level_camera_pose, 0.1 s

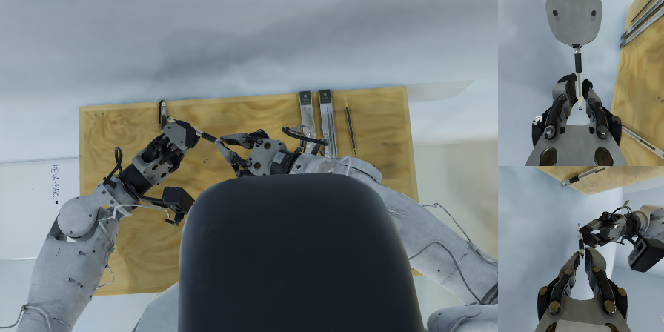R -46 1081 207, -85 35 40, -44 -6 -90, 9. L -107 1108 232, 75 -6 66, 27 93 -23, 9. Camera 1259, 0 99 15, 100 0 0
R488770302415535540456494410009 L473777308575494566527593477009

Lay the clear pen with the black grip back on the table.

R488771302415535539456494410022 L473777308575495566527593477000
